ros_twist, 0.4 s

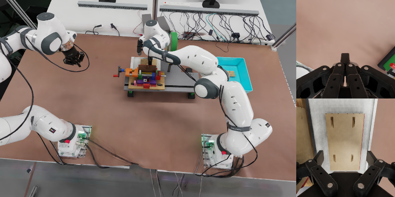R 584 4 161, -1 -1 -100, 100 4 -1, 88. L 398 460 319, 1 0 -100, 58 -82 1, 1. Camera -163 -22 1113, 41 2 -91, 7 -100 1

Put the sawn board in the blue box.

right_twist: {linear: {x: 0.000, y: 0.000, z: -0.017}, angular: {x: 0.00, y: 0.00, z: 0.00}}
right_gripper: {position: 0.088}
left_twist: {linear: {x: 0.000, y: 0.000, z: 0.000}, angular: {x: 0.00, y: 0.00, z: 0.00}}
left_gripper: {position: 0.000}
